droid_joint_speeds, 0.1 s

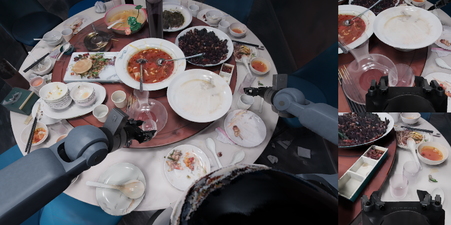R joints -135 16 85 110 100 -20 30, 438 -582 110, 66 -27 -70, -37 -93 0, 75. L joints 129 37 -99 -126 -103 38 -7, 402 -17 230, 29 -60 -75, -90 -43 0, 55. Camera 91 48 886, 45 -21 -87, -43 -90 0

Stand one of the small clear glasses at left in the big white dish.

[0.00, 0.00, 0.00, 0.00, 0.00, 0.00, 0.00, 0.27, -0.35, 1.01, 0.32, 0.44, -0.68, -0.54, -0.28, 0.64]
